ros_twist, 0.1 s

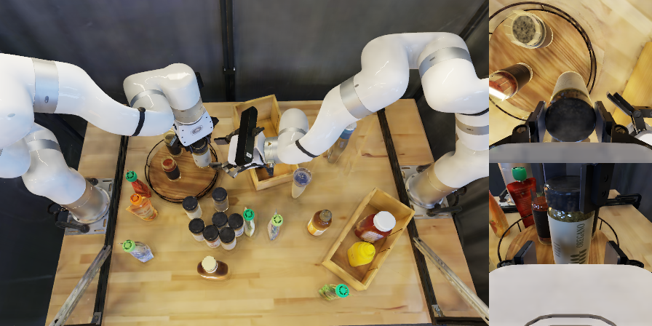R 113 140 114, 15 93 -34, 99 -16 0, 77. L 122 183 166, 1 -1 -100, 52 -86 1, 54. Camera -336 69 984, 43 -2 -90, -5 -100 0

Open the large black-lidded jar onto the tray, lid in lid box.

right_twist: {linear: {x: 0.012, y: 0.091, z: -0.045}, angular: {x: 0.00, y: 0.00, z: 0.00}}
right_gripper: {position: 0.077}
left_twist: {linear: {x: 0.008, y: -0.009, z: -0.036}, angular: {x: -0.03, y: -0.02, z: 0.00}}
left_gripper: {position: 0.013}
